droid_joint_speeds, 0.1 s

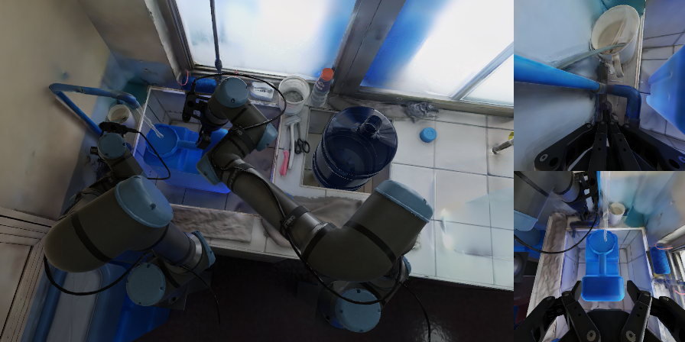R joints -37 -112 -86 -52 104 -34, 487 221 235, 2 43 -90, 100 -3 1, 87. L joints -48 -100 -136 -8 102 41, 424 577 72, 20 42 -88, 9 -91 -41, 1. Camera 69 -9 1245, 29 3 -96, 11 -99 0

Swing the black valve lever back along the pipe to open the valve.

[0.00, 0.00, 0.00, 0.00, 0.00, 0.00, 0.00, 0.12, 0.10, -0.16, 0.07, -0.05, 0.11, 1.00]
